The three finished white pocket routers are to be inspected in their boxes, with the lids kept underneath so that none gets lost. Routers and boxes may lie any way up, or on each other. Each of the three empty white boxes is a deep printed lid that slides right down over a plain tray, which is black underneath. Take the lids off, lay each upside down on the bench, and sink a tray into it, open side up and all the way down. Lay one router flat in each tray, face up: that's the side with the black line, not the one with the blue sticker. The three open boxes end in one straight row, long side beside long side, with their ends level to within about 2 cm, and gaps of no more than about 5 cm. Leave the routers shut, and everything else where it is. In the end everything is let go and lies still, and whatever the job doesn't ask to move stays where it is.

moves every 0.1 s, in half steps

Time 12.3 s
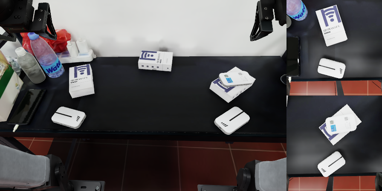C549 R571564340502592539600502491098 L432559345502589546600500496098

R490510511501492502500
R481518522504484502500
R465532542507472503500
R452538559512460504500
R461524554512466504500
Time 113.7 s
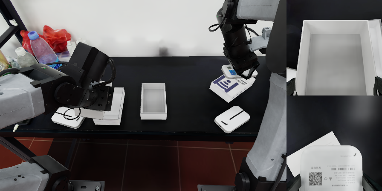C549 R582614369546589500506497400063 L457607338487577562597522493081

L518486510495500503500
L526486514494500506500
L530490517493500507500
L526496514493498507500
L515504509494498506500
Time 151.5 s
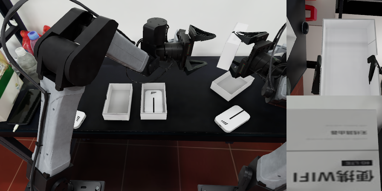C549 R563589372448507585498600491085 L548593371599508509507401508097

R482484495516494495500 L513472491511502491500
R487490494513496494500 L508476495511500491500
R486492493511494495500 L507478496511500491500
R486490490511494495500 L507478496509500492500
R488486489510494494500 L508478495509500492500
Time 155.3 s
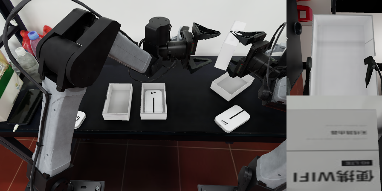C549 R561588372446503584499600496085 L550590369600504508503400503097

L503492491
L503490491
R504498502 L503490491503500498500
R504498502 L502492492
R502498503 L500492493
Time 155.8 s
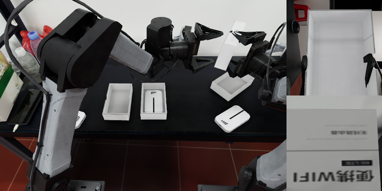C549 R561588372446503584499600496085 L552589368600502507502400501097

R504498502 L498494497
R504498502 L496494498
R504498502 L496496498
R504498502 L496496498
R504498502 L496496498
R502498503 L496496498
L496496498
L496496498
R504498502 L496496498
R504498502 L496496498
R502498503 L498492497
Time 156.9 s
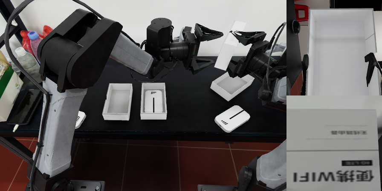C549 R561588372446503584499600496085 L552590368600503508503400501097

L499490498
L499488498
R504498502 L499488498
R504498502 L499488498
L499488498
L499488498
L499490498
L499494498
hold
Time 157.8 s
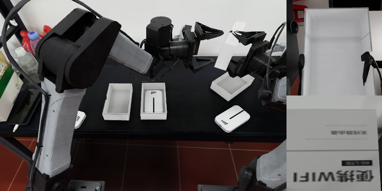C549 R561588372446503584499600496085 L551589368600502508502400501097

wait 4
L504502495500502500500
L510502489500504500500
L518502476500506500500
L523502469500508500500
L523504469500508500500
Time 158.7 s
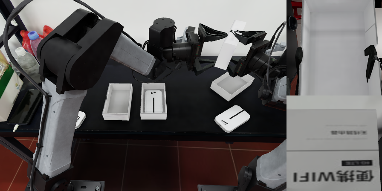C549 R561588372446503584499600497085 L554589364600502505502400501097

L520502475500508500500
L514502481
L512502485500506500500
L512502485
L512502485
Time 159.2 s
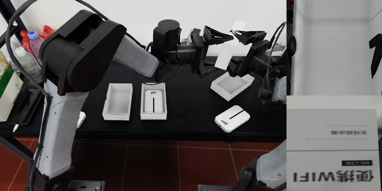C549 R561588372446503584499600497085 L556589361600502502502400500097

L512502485500504500500
L510502486
L507502493
L505502497
hold
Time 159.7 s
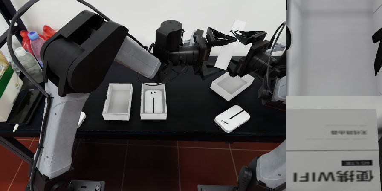C549 R561588372446503584499600497085 L558589359600502500502400500097

hold
R500498500 L502502499
R500496500 L500502500
L500502500498502501494
L500502500500502500494
L500502500498502501488
L501502502498500501488
L501504502498500501489
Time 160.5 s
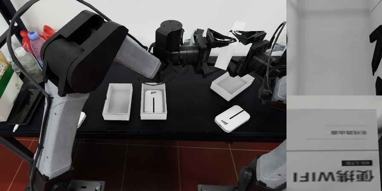C549 R561588372446503584500600496085 L558588359600501500501400500086

R502496499 L501506502497500502492
R502496499 L500506500497502502494
R500496500 L500506500497502502494
R500496500502500499514 L500506500497502502504
R500496500500500500513 L501506502
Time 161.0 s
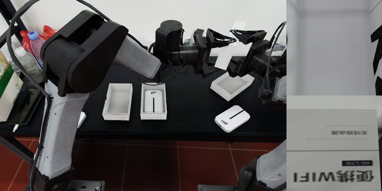C549 R561588372446503584500600496088 L558588359600501500501400500086

R500496500500500500509 L501506502
L501506502
L501506502
L501506502
R503500498500502500500 L499506506
R508498497 L495504510498498501500
